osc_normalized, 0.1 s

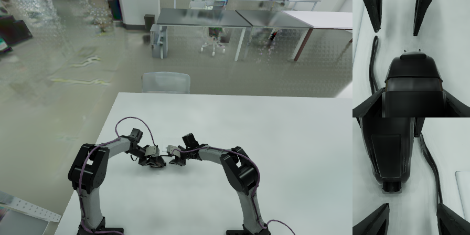R 377 29 40, 8 74 -66, 100 -4 8, 46. L 358 125 56, -2 -69 -73, -100 -1 4, 49. Camera -70 12 869, 69 -1 -72, 1 -100 2

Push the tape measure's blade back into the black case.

[-0.018, -0.086, 0.037, -0.015, 0.011, -0.051, -0.03, -0.010, 0.000, -0.014, 0.012, 0.010, 0.007, 0.87]
